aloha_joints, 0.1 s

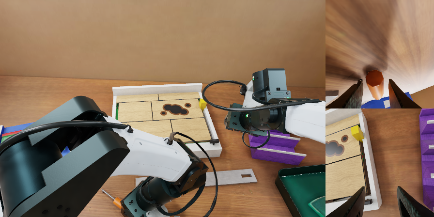R joints 5 95 60 -16 -5 14, 426 -200 121, 62 13 -78, -6 -98 -21, 45. L joints -54 118 69 -66 -22 70, 205 84 20, 5 53 -85, -81 52 27, 33. Camera -19 8 590, 72 0 -69, 3 -100 3
[-0.936, 2.054, 1.210, -1.152, -0.379, 1.219, 0.36, 0.091, 1.651, 1.044, -0.285, -0.084, 0.243, 0.48]

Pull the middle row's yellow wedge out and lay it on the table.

[-0.936, 2.054, 1.210, -1.152, -0.379, 1.219, 0.35, 0.137, 1.770, 1.111, -0.132, -0.016, 0.175, 0.49]
